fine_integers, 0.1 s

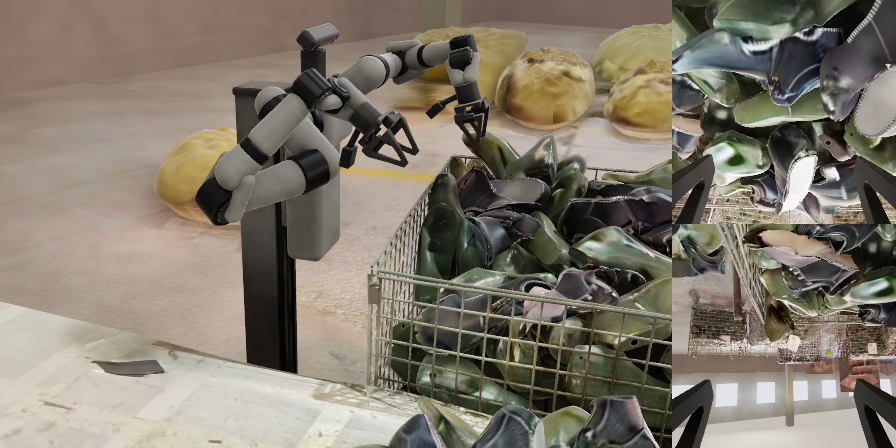R 322 -254 474, 78 0 -62, 1 100 1, 89. L 402 165 422, 30 -1 -95, 0 100 -1, 89. Base. Camera 666 -1734 881, -30 89 -34, 95 32 0
32157,-25368,47407,105,22406,70,8869,40162,16550,42210,-66,28377,-172,8909,0,0,0

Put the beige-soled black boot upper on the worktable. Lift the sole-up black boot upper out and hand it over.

32719,-25328,47370,798,22422,298,8869,40345,16672,42198,-752,28585,-847,8909,-17,-14,0
